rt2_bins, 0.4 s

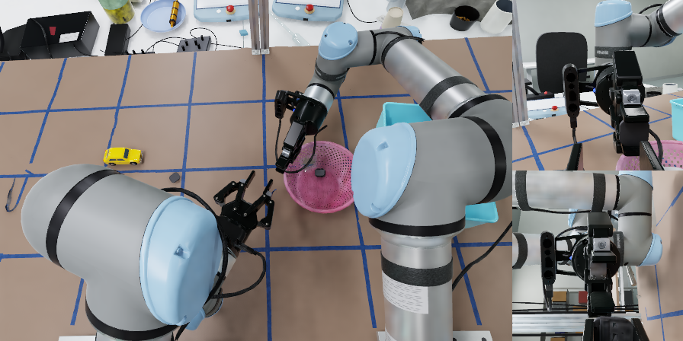R 470 -43 178, -87 49 -4, 4 -2 -100, 29. L 433 5 182, 87 -49 -2, -49 -87 -1, 42. Camera 167 -10 806, 42 4 -91, -2 -100 -5

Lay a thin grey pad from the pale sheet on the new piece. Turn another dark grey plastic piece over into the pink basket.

0 128 113 118 108 94 130 255 134 144 121 141 144 124 132
